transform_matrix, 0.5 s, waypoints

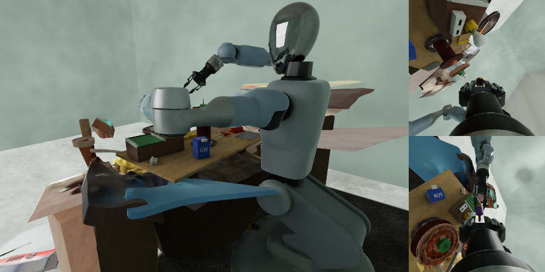R 533 76 926, 45 61 -65, 53 40 75, 32. L 530 112 908, 44 -90 0, 73 36 57, 34. Camera -327 901 1052, 63 -72 -29, -75 -66 -1
right matrix: -0.715 0.534 0.452 0.533 0.684 0.397 0.612 0.076 0.147 0.747 -0.649 0.926; gripper: 0.032
left matrix: 0.518 0.734 0.439 0.530 0.250 0.361 -0.898 0.112 -0.818 0.575 0.004 0.908; gripper: 0.034

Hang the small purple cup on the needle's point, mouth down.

right matrix: -0.709 0.538 0.457 0.536 0.690 0.392 0.608 0.078 0.148 0.746 -0.649 0.924; gripper: 0.000
left matrix: 0.517 0.735 0.439 0.530 0.248 0.362 -0.898 0.112 -0.819 0.573 0.004 0.908; gripper: 0.000
